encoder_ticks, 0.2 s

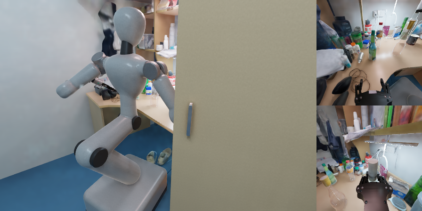R joints 2 35 6 -124 42 35 13, 498 -179 496, 85 52 -8, 52 -85 -3, 32. L joints 53 26 -56 -119 -24 24 -60, 261 412 313, 73 -36 -58, -44 -90 -1, 69. Camera -796 -711 769, 79 47 -39, 51 -86 0
2070,2451,2115,642,2530,2450,2193,32,2651,2340,1410,690,1771,2318,1370,69

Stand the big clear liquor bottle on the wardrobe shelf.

2002,2459,2153,635,2545,2414,2253,0,2651,2340,1410,690,1771,2318,1370,69
